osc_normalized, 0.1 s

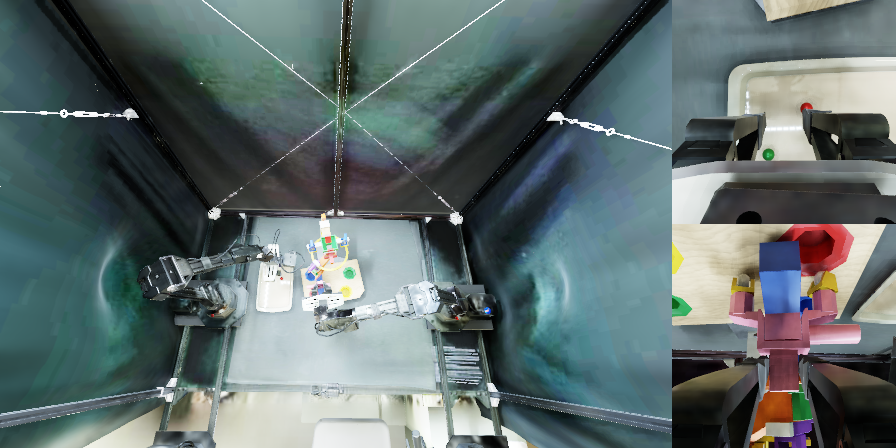R 56 58 120, 70 13 -70, -16 99 2, 19. L 136 237 62, -1 -25 -97, -100 1 1, 29. Camera -218 19 1240, 44 -2 -90, 1 -100 2

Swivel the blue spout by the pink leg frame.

[-0.001, 0.012, 0.000, 0.000, -0.002, -0.046, 1.00, 0.000, 0.000, 0.000, 0.000, 0.000, 0.000, 0.02]
